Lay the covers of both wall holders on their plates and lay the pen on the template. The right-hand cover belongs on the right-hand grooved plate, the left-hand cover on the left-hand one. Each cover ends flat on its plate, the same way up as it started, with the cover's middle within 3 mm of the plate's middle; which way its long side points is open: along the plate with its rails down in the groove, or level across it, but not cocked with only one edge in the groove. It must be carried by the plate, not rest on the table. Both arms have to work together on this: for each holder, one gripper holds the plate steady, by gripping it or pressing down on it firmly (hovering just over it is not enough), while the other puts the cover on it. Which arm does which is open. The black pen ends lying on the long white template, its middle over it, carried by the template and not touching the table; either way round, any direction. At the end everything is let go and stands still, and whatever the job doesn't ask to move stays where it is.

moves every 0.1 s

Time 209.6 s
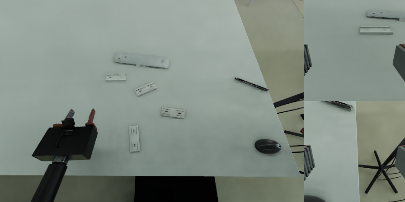C569 R644613269501560580600498500070e659595146 L437612282495537593600501506070e441600144

R490501502500496500500 L507502505499504500500
R479505504499492500500 L514505510498509500500
R457508509500484500500 L529509523495518500500
R439510513500477500500 L542513532493526501500
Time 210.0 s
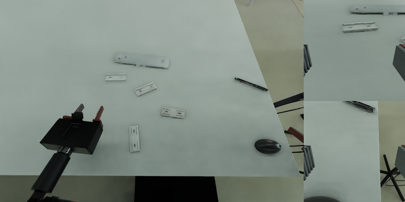C569 R631614272487559579599499517070e661597150 L446615290512542590599501486070e425599155

R434510514500475500487 L545513536493529502473
R434510515500475500487 L544513536493529503473
R433510515500475500493 L544512536494529504482
R434510515500475500500 L544511536494528505494
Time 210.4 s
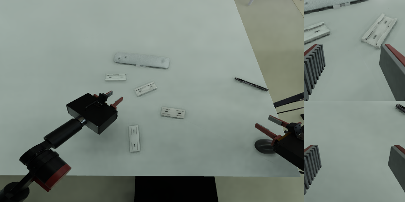C569 R602617278459558570586499552058e663603168 L466622305546552572584500446046e395587190

R434510514500475500500 L542511536495528505500
R434509514500475500500 L542509538495528505500
R433509514500475500500 L529503530497519503500
R433509514500475500500 L520497521498512501500
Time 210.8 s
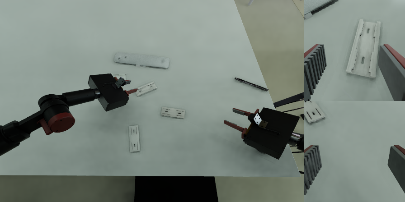C569 R573621283436557551561499579058e657607191 L480626318563559550561502420045e390568224

R433509514499474501500 L512504509499505500500e515507513
R434509514499474501500 L505510502e511521496
R434508514500475500500 L502513496
R434508514500475500500 L502508497
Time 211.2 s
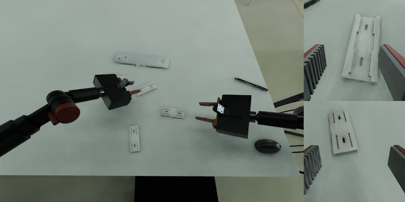C569 R545625289421557524528499596058e644605215 L482630319565560547559501419045e394571226

R451505509499482500500 L501504498
R470502505499489500500 L501501499e504508497
R487509502500494500500 L501501499e504509496
R498514500 L502502497
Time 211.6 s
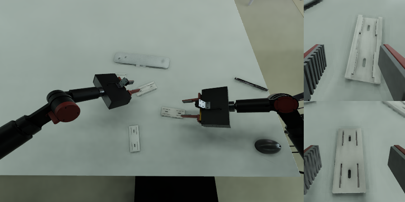C569 R533627291418556512514500599058e634600225 L482630319565560548559501419045e395573225

R501512499 L502501497
R501508498 L502500499
R502505498
R502503499
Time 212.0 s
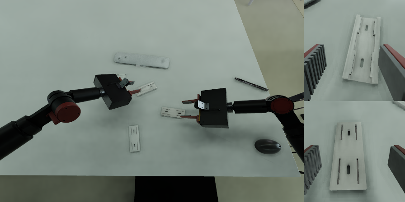C569 R533630291418556512514500599058e634601225 L482630319565560547559501419045e395573225

R502502499
R502502498
R502502499
R501502499
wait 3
R504508495500498499500 L503509497500502500460
R508516491 L507518493499504501460
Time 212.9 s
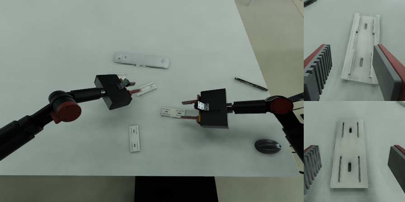C569 R534632290418557511512499599058e634601224 L483633318565560546557501418029e396574225

R506517495 L505518495499502500465
R501516498 L502515499500500500477
R500512500 L501512500500500500490
R500508500 L501509500e506509497
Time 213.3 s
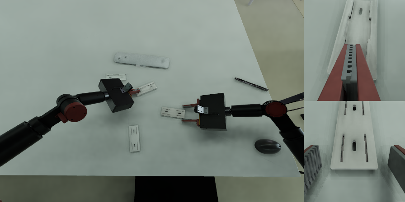C569 R536638289419557510512500599058e635602222 L484638318566560545556501417000e398576225

R500505500500499500460 L500506499e504508496
R500503500500499500460 L500505498
R500501500500500500460 L500503499
R500501499500500500461
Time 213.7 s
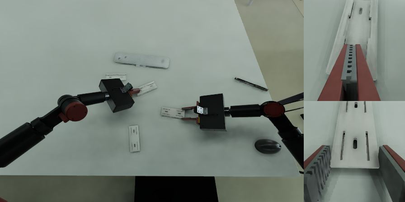C569 R536639288418557509511500599039e634602222 L484639318566559546556501417000e399578224

R500500500500500500461
R500500500500500500461
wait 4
R500494500
R500487500
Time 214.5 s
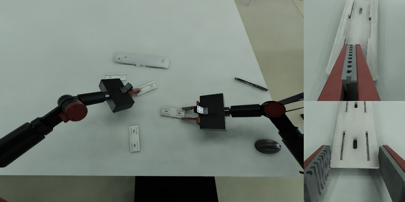C569 R535638288418557509511500599039e634602223 L484639318566559546556501417000e399578224

R491480506
R482476511500502500490
R463480523500511500490
R447488533500519500490
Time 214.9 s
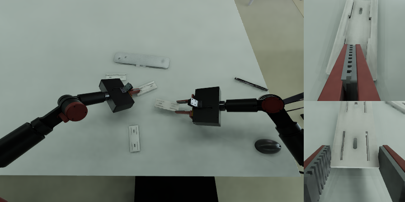C569 R524630296420557518523501597039e626599225 L484639318566559546556501417000e399578224

R445493533501528501490
R449497530501536501490
R457500524501537500490
R462498521502537499490
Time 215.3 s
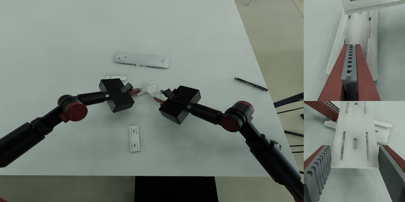C569 R506630309440557556569502572039e604596219 L484639318566559546556501417000e399578224

R474498514502527499490
R480498507502518500490e461477492
R490505502501507500490 L499502499
R498511501
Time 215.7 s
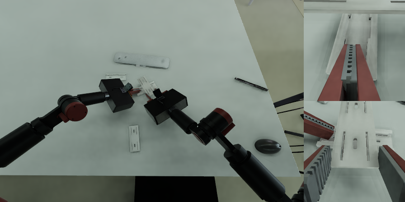C569 R499632311454557568583501556039e589589215 L484639318566559546556501417000e399578224

R500510500
R500506500
R500503500
hold
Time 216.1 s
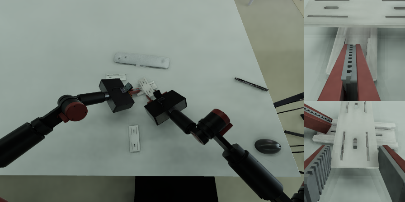C569 R499634311453557568583502556039e589589215 L484639318566559546556501417000e399578224

hold
hold
R499502502
R497504504
R498505504
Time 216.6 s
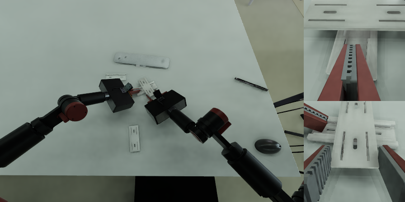C569 R499636312454557568583501556039e589588216 L484639318566559546556501417000e399578224

R499506503
R499505501
R500503500
hold
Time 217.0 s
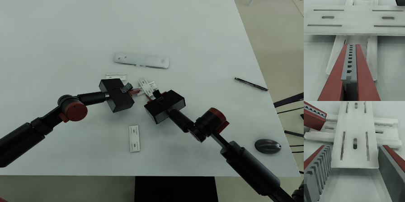C569 R499637312454557568583501556039e589587217 L484639318566559546556501417000e399578224

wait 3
R499501499
R498501498
hold
hold
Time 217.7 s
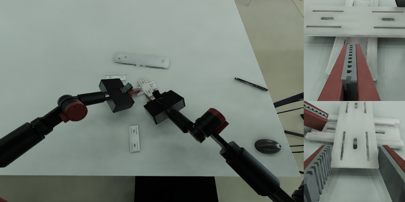C569 R498637312454557568583501556039e588587217 L484639318566559546556501417000e399578224

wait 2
R500500500500500500519
R500500500500500500519
R500500500500500500516
hold
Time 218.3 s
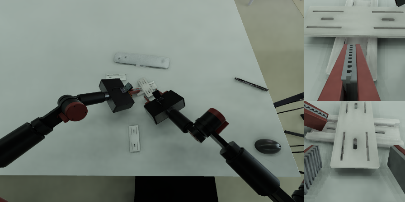C569 R498637312454557568583501556057e588587217 L484639318566559546556501417000e399578224

hold
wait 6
R499493500 L500491499
R500487500 L500481499
R503485493500494500500 L499481491498495503500
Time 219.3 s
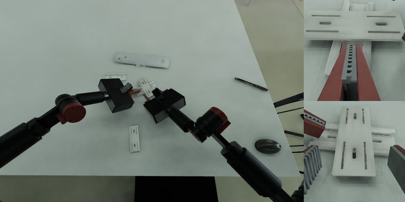C569 R498633312452556568582500558057e590588217 L484635316565561545558499418000e398578223

R506485486500487500500 L498484482496490506500
R514492474499477500500 L498493464492485512540
R511496478499481501500 L497498471493486509540
R516497472498476501500 L497497464492481511540
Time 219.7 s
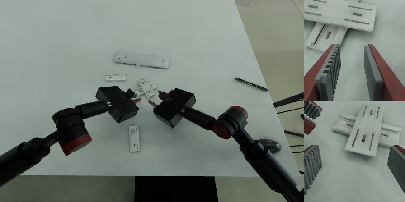C569 R502629302435556551561500579057e603596218 L484632304546574550574499433026e400584218

R518489458500463500500 L496499446484472514537
R526486455500459500500 L499499438481470513525
R524482454499459500500 L498500439480470511513e569537501
R524481455499459500500 L500499439479470508500e576534497
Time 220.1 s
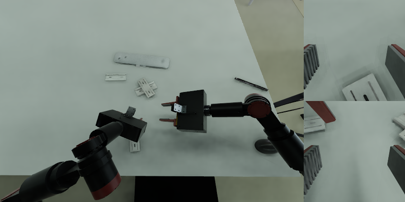C569 R512623283418557505505499600057e620597228 L482632279510592538596500473057e422597217

R517486468499470500500 L501500436477469504500
R511491481499482500500 L501499436476470502500
R505496491500492500500 L501498454483479501500
R501499498 L502498471489487500500e532508486
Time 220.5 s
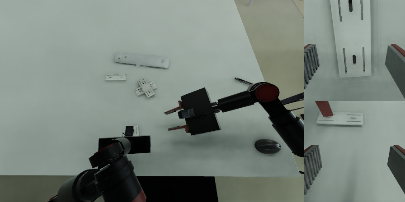C569 R516620275419557485481500598057e621593235 L482632257499599512600500510057e443604215

L501505487495493499500e517506486
L502512496
L500511499
L500507499
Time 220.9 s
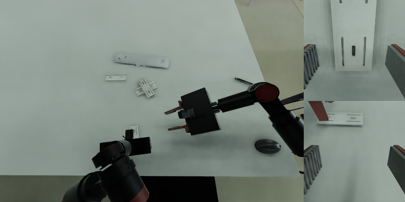C569 R516620275419557485481500598057e621593235 L483635254499600509599499514057e446606211

L500503500
hold
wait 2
L501503500500503501500
L503507500500505501500
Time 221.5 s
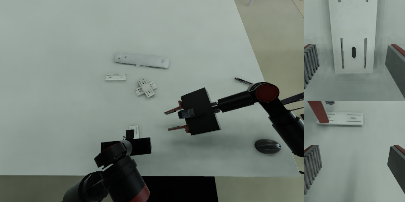C569 R516620275419557485481500598057e621593235 L483636254499600509599500512057e445606210

L502511500
L500513500
L500511500
L500508500e504503491
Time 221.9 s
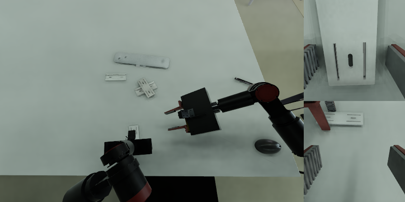C569 R516620275419557485481500598057e621593235 L484641255499600509600500509057e443606208

L500505500500500500460e506503492
L500503499500499500460
L500502500500500500460
L501501498499500500461
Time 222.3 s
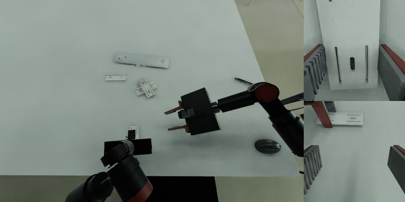C569 R516620275419557485481500598057e621593235 L483641255498599510600501509040e445607207

L500498499500500500461
L500500500500500500461
L500500500500500500490
L500501499
hold
R489501496 L500494500
R478502493 L500487500
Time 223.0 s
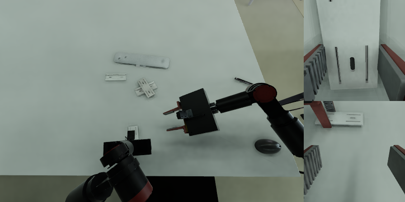C569 R513620274419557484481500598057e619592235 L483640254498600509600501509040e445607208

R473501491 L501482502500506500490
R473502492500499501500 L502479504500513500490
R484507495 L503483509500526500490
R495512499 L504489513500537500490e488490522
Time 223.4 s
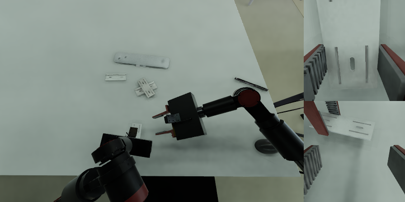C569 R504622271419556483480500598057e613591234 L484633257501600509598501479040e444604215

R500510500 L503495514500540500490e483489521
R500506500 L504498514500540499490
R500503500 L503499514500540500490
L503499514500540500490
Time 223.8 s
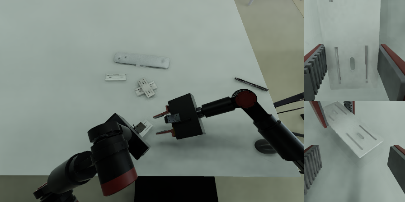C569 R505625272419556484480500598057e613592233 L486632262507600506568500426040e436598224

L503500514500540500490
L502501514500540500490e489485518
L502501511500529500490e496491511
L502501507500517500490
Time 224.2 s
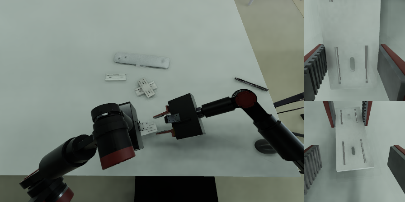C569 R505625272419556484481500598057e613592233 L487632267509600503524500403040e431593230

L501505503500508500490
L500507501
L500505500
Le503503497
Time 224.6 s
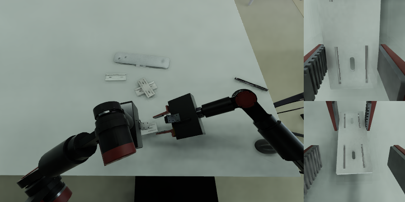C569 R505625272419556484480500598057e613592233 L487634268509600502520500402040e430592231

hold
hold
hold
hold
R496505499500498500500
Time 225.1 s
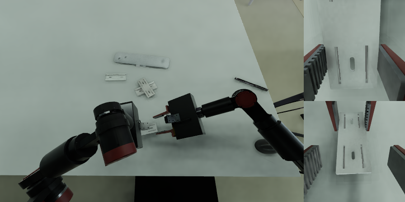C569 R504625272419556483480500598057e613591233 L487634268509600502520500402040e431593230

R493511497500495499500
R495513497500496499500
R498513500
R500511500
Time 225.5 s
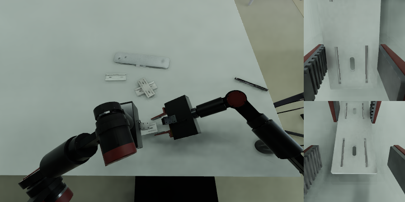C569 R503631271420557480476500597057e610590234 L487634268509600502520500402040e431593230

R500508500
R500505500500501500460
R500503500500501500460
R500501500500500500460
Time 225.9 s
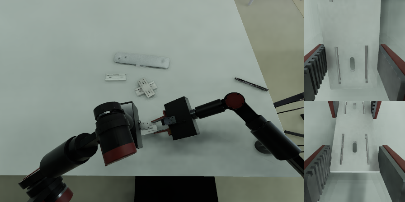C569 R503632271420557481476500597039e610590233 L487634268509600502519500402040e431593230

R500500500500500500462
R500500500500500500462
R500501500500500500462
L500499500500500500518
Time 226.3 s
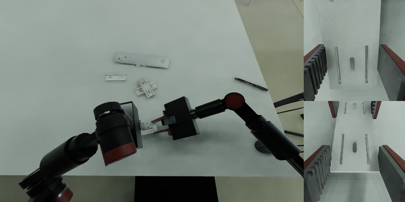C569 R503632271420557481477500597039e610590233 L487634268509600502520500402041e431593230

L500499500500500500518
L500500500500500500515
hold
hold
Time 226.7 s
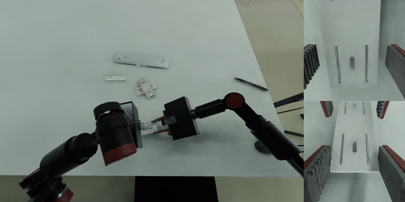C569 R503632271420557481477500597039e610591233 L487634268509600502520500402057e431593231

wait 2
L500485500
L500470500
R503495501500504500490 L495479510501496497500
R507490501500508500490 L489495518501493495500
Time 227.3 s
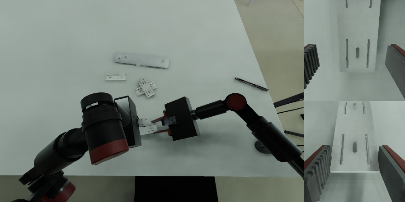C569 R503631271419557484480500598039e612593231 L486626271512599503523501403057e431591233

R516493503500517500490 L477502537503484491487
R523498505500525500490 L468503553505477486487
R526498504500528500490 L462503558507475485493
R526494503500528501490 L463503558507476486500
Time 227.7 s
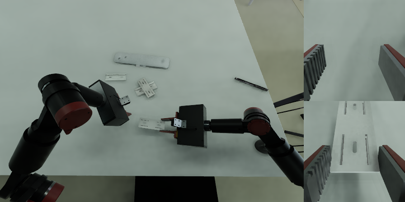C569 R512628273418556513517501599039e622603217 L472627292527595518553501415045e422592227

R519495502501520500490 L463503558509476487500
R512498501501512500490 L463502558510475488500
R505498501500505500490 L463503558511475489500
L464502559512475489500
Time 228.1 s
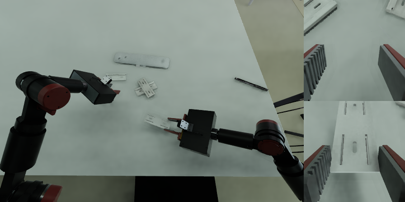C569 R516627274421556526532501595039e625607208 L456628317532584544580501440045e420594222

L464502558513476490500
L463502558514476492500
L474502542511482495500
L485501526507489497500
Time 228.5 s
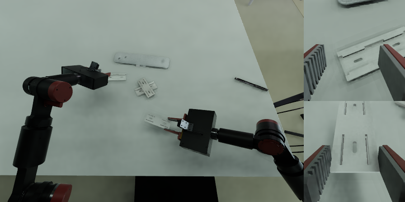C569 R516627274421556526532501595039e625606209 L443629337523572566594501467045e425596220

L493506512503495499500
L498512503
L500510500
L500507499
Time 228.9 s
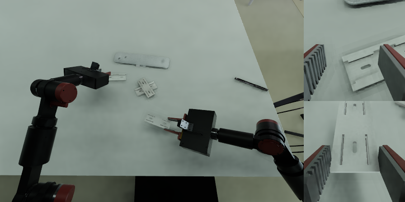C569 R516627274421556526532501595039e625606209 L442632339521570568595500469045e426597220

L500503500
hold
hold
hold
hold
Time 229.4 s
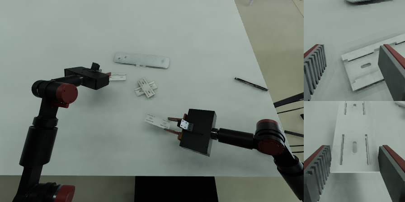C569 R516627274421556526532501595039e625606209 L441633339521571568595500469045e426597220

L501503499500500500460
L501506499500500500460
L501510499500500500465
L500513499500500500478
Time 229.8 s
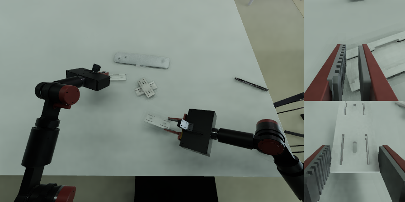C569 R516627274421556526532501595039e625606209 L442635339521570568595501469005e427598219

L500512500500500500490
L500509500
L500505500
L500503500
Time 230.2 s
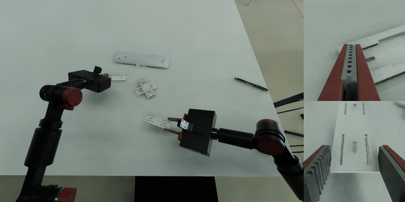C569 R516627274421556526532501595039e625606209 L442639339521570568595501469000e429599217

L500501490500490500500
L499500480500480500500
L503503479500478500500
L504503483500477500500
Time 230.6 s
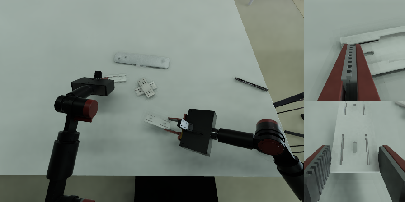C569 R516627274421556526532501595039e625606209 L442638333502570572600501496000e443604211

L507501485500477500500
L509502484499478500500
L510501485499478500500
L511501487500477500500
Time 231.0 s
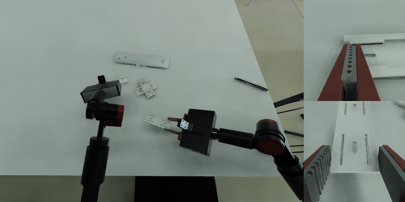C569 R516627274421556526532501595039e625606209 L444638327477570568595500531000e465604208

L512501488500477500500
L513500489500478500500
L509500494500488500500
L504500498
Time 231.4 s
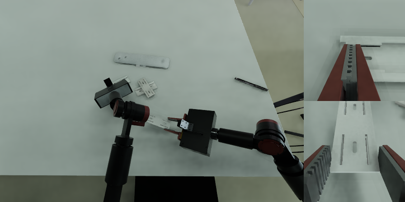C569 R516627274421556526532501595039e625606209 L449639323463570561585500552000e479600208

hold
hold
L500493500
L500487500
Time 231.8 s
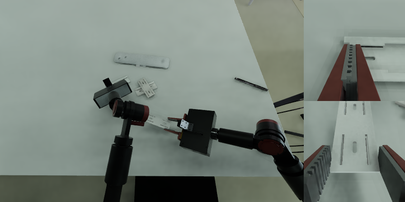C569 R516627274421556526532501595039e625606209 L448638323462570560585500553000e478600208

L500484500498505499500
L500482501496511498500
L500486502493523497540
L501491501490533496540
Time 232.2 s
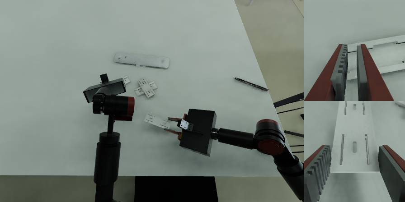C569 R516627274421556526532501595039e625606209 L449632323481577561596502528014e472600212

L499496501489535497540
L499497501488536499537
L498498501488536501525
L498498501489536502513
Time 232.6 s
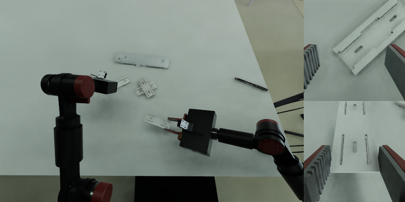C569 R516627274421556526532501595039e625606209 L450632323512587548596501473057e450597225

L498498501489536504500
L497498501489536506500
L497496501491536508500
L497495501492535509500
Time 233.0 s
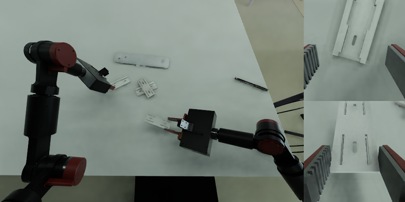C569 R516627274421556526532501595039e625606209 L449632322523595523568501427057e435586239

L498495501494525506500
L498495502497516504500
L499504501499507502500
L500511500
